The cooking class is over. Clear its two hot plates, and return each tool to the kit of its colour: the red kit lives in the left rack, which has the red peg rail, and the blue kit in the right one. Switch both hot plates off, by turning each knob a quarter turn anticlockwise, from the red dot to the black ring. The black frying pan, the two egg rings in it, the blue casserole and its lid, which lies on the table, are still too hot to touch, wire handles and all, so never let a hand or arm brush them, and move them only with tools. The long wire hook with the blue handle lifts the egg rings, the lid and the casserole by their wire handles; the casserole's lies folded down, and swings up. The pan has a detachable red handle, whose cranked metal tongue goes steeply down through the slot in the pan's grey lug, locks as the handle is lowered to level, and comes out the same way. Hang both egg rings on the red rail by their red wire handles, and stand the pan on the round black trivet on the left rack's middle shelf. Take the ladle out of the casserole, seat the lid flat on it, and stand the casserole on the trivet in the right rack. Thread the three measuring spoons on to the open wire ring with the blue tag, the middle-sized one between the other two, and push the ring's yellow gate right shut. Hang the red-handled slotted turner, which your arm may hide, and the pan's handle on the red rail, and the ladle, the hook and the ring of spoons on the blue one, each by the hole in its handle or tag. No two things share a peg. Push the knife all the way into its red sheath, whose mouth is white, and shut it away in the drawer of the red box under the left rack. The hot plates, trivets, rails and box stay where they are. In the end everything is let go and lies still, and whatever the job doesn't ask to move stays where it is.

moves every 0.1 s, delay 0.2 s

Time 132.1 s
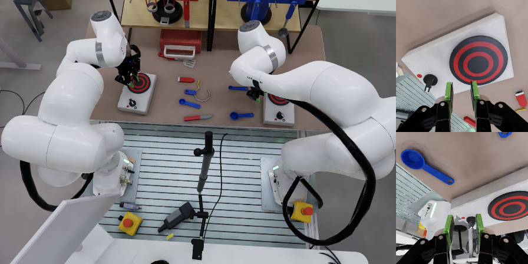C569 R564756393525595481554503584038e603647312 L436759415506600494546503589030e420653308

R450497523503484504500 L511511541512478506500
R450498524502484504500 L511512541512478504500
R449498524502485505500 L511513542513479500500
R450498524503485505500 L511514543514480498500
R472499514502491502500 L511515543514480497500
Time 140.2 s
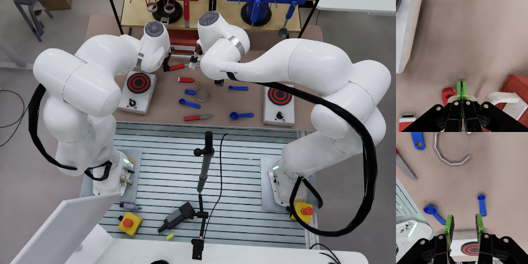C569 R530754410517598497518500598038e596647332 L465778449501598522476479595000e426650345

L509485491497500479500
L509485491498499480500
L510485492497499480500
L510486492497500480500
L504492496499501488500
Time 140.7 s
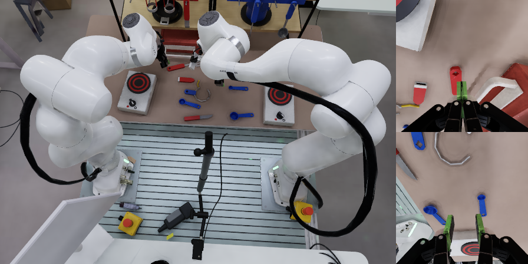C569 R530754410517598497518500598038e596647332 L469770445532594515469496595000e421649340

L502496498501500497500
L502500498
hold
hold
hold
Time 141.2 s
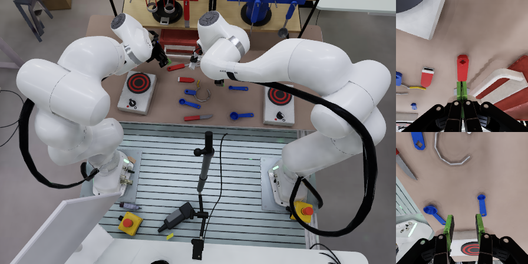C569 R530754410517598497518500598038e596647332 L471768444542590513469500595000e420648339

hold
L506510503501501502533
L512517505502502505533
L512517506502501504530
L508511506501501503521
L505510504501501503513
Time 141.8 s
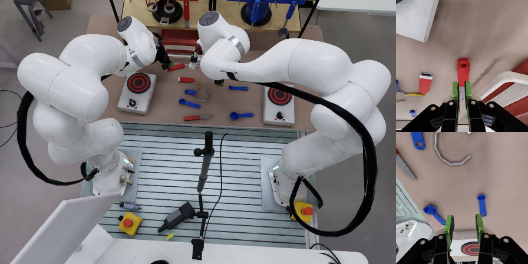C569 R530754410517598497518500598037e596647332 L474773445538591515471496596021e419649344

L508510504
L506509504501500502500
L504506503
L504505502
L503506501
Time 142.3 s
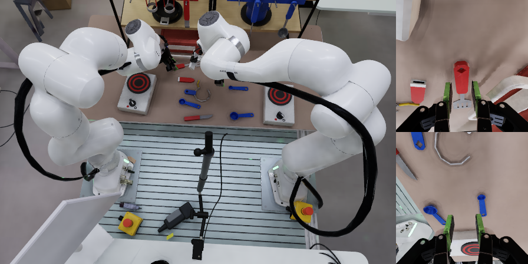C569 R530754410517598497518500598037e596647332 L477777447534593516472494596033e415649352

L502507502
L503507502
L502504501
hold
hold
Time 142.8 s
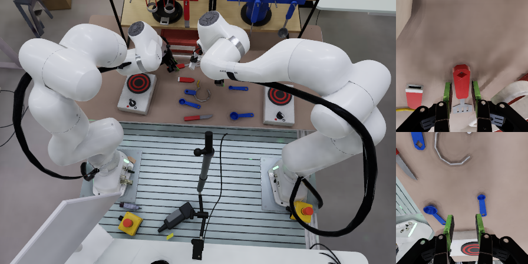C569 R530754410517598497518500598037e596647332 L478780447534593516472494596033e414650356

hold
L500500500500500500467
L500500500500500500467
L500500500500500500469
L500500500500500500478
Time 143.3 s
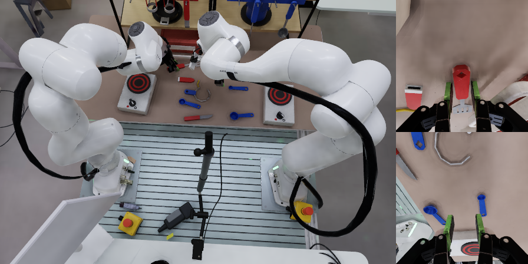C569 R530754410517598497518500598037e596647332 L478780447534593516472494596022e414650356

L500500500500500500479
L500500500500500500479
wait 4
L500496496500504500490
L500492493500509500490
L500491490500514500490
L500494490500518500490
L499496490500519499490
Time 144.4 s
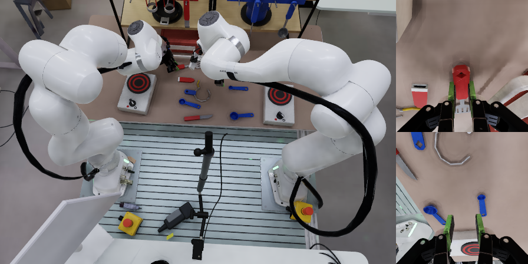C569 R530754410517598497518500598037e596647332 L478778444535593512485493599022e415650353

L499493490500518499490
L498477480500518500490
L498462472500519501490
L491454475503520504490
L484459483506520507490
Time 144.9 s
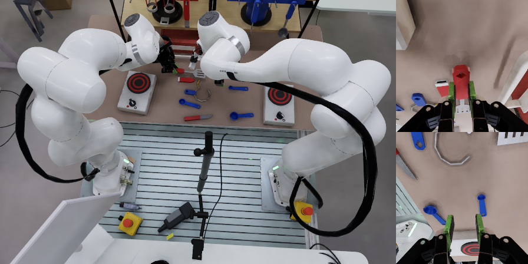C569 R530754410517598497518500598037e596647332 L477769436537593499520493598022e419649342

L475467494508520511490
L471469499510520513490
L471468502511520514490
L470469501511519514490
L469469502512519514490
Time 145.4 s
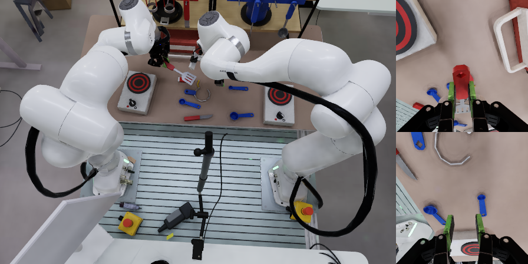C569 R530754410517598497518500598037e596647332 L466750433519598506557484581022e426652317

L470470501512520514490
L470471501511520514490
L470470502511519514490
R483505501 L470469503512519514490
R465510502 L470470502512519514490
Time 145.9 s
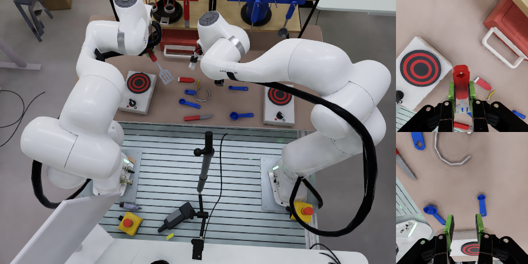C569 R530754410517598497518500598037e595648335 L451732435500597525586487550022e427657301

R454514502 L474472505514519512490
R458513503 L478472509515520510490
R461509503 L485475514517520507490
R459509502 L489476517518519505490
R458511502 L494478522519519502490
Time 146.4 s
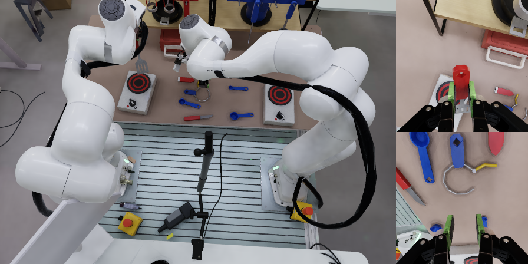C569 R510760411517599497518500598037e588653349 L439715439496585552599496513022e422663289

R459512503 L498479523519519500490
R476505502 L502479524520519499490
R494500501 L502479525520519499490
R504496501 L501490515511511500490
R502498499 L500500505502503500490
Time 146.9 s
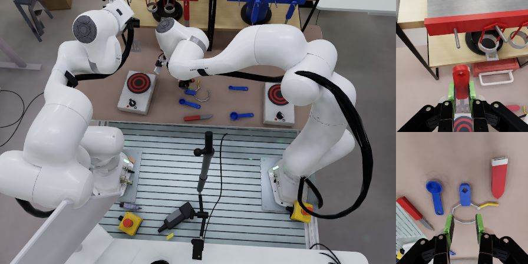C569 R495764413517598497518500598037e580660360 L439702451519561577597498478022e409661288

hold
hold
hold
hold
hold
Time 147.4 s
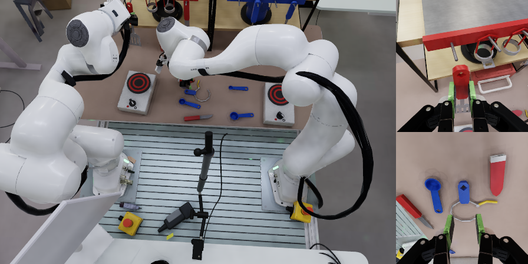C569 R495764412518598497518500598037e581660360 L439702452521559578597499475022e404659291

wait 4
L500501505
L500502510
L500503513
L500502511
L499501509
L500502509
L500503511502501499490
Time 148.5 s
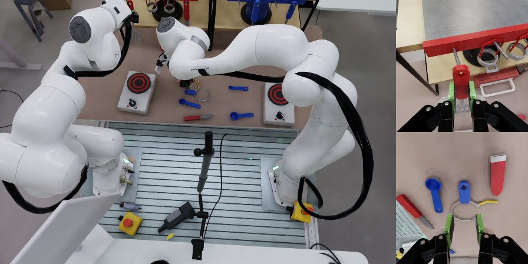C569 R495764412518598497518500598037e581660360 L439704457520559578597499476022e404656297

L501503511504501499490
L501503509504501499490
L501502504
L501501504502500499490
L501501505503500499490
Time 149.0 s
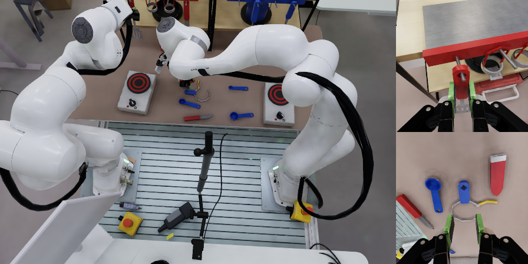C569 R495764412518598497518500598037e581660360 L439705462521556580597499475022e403653303

L501503507504500499490
L500504507503501499490
L500502504502501499490
hold
hold
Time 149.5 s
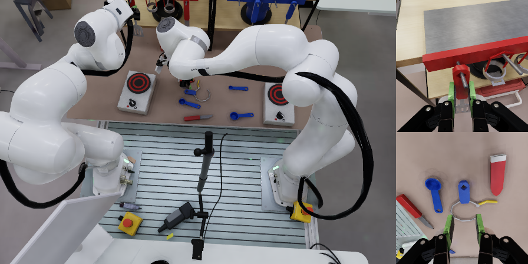C569 R495764412518598497518500598037e581660360 L440706465522551583597499475022e402651307

hold
hold
L500500499500500500515
L500500499500500500515
L500500500500500500515
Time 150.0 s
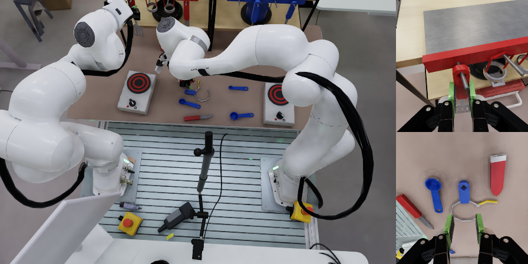C569 R495764412518598497518500598037e581660360 L439706465522551583597499475022e401651308

L500500500500500500508
hold
hold
hold
hold
